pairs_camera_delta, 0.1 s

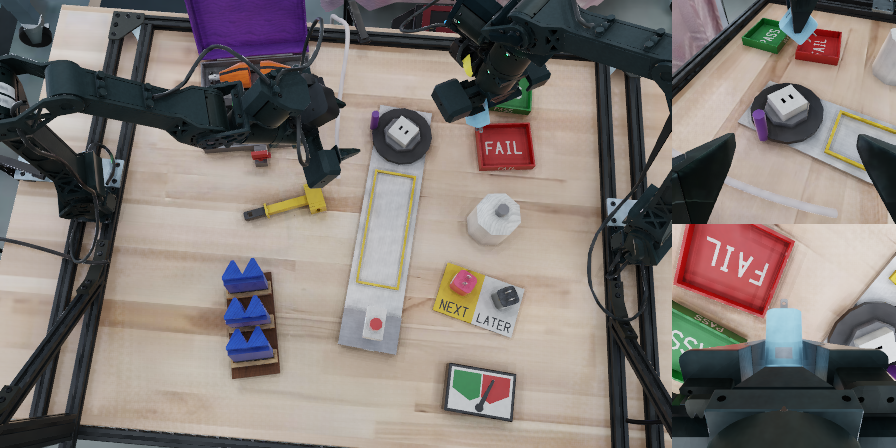R 238 -195 966, -9 29 95, -90 39 -20, 28. L 15 -154 920, 79 -7 61, 28 93 -25, 79. Camera 964, 0 -26 -97

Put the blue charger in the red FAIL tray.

R: position x=+45 y=+21 z=+17 rotation rx=-18.3 ry=+11.3 rz=+10.2 grip=-11 | L: position x=+0 y=+0 z=+0 rotation rx=+0.1 ry=+0.0 rz=+0.0 grip=+1
